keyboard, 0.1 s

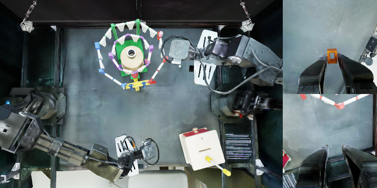R 180 539 154, -16 98 14, 17 -12 98, 24. L -30 725 -164, 19 98 11, 33 4 -94, 17. Camera 857, 2 100 9, 100 -2 0

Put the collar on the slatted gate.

R> d3 s2 j1 L> d1 r3 w5 x17
